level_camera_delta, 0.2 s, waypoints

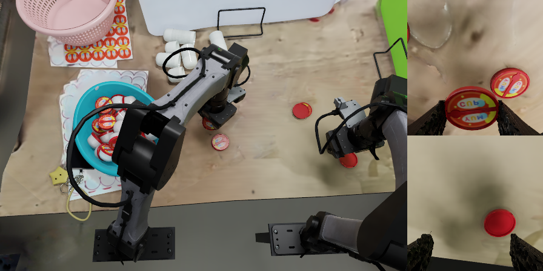R 360 733 223, 0 100 4, 97 -1 24, 72. L 17 754 306, -6 99 -11, 71 -3 -70, 48. Camera 815, -1 94 33, 100 1 0

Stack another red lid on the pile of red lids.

R521513497499493500501 L520486490511496494488
